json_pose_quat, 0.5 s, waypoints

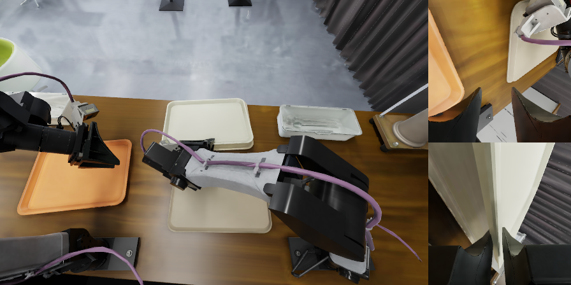R 318 12 46, 80 -17 -57, 58 4 81, 10. L 222 277 115, 16 -69 -71, -1 -72 70, 35. Camera 56 2 552, 46 0 -89, 0 -100 0
{"right": {"position": [0.318, 0.012, 0.046], "rotation": [0.382, 0.641, 0.611, 0.263], "gripper": 0.010}, "left": {"position": [0.222, 0.277, 0.115], "rotation": [0.375, 0.924, 0.027, 0.074], "gripper": 0.035}}

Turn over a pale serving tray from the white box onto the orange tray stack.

{"right": {"position": [0.319, 0.009, 0.047], "rotation": [0.390, 0.643, 0.603, 0.266], "gripper": 0.000}, "left": {"position": [0.222, 0.277, 0.114], "gripper": 0.036}}
